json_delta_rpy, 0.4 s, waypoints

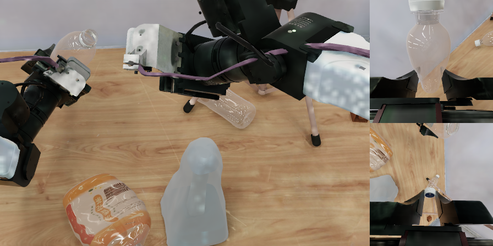R 366 -37 255, 56 55 -62, 78 -11 61, 29. L 514 186 175, 87 -45 18, -23 -71 -66, 58. Camera -121 1 707, 65 -5 -76, -7 -100 0

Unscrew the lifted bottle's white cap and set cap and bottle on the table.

{"right": {"position": {"x": -42.1, "y": -100.3, "z": -78.2}, "rotation": {"roll": -11.5, "pitch": 21.2, "yaw": -20.1}, "grip": 0.00}, "left": {"position": {"x": 37.7, "y": 68.9, "z": -48.9}, "rotation": {"roll": -30.7, "pitch": 15.9, "yaw": 6.9}, "grip": 0.18}}
